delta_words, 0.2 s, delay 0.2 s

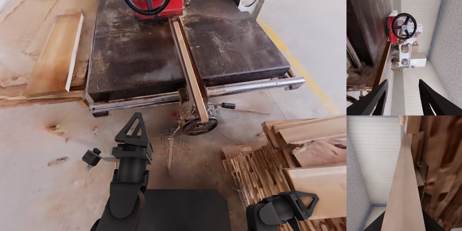R 414 525 17, 97 -1 25, 1 100 -1, 20. L -81 327 172, 3 -5 100, 1 -100 -5, 47. Base. Camera 481, 0 87 50, 100 0 0

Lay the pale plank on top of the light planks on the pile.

R left 2 up 8 away 2 cw 1 tipright 1 close 20 L right 0 tipaway 0 open 1
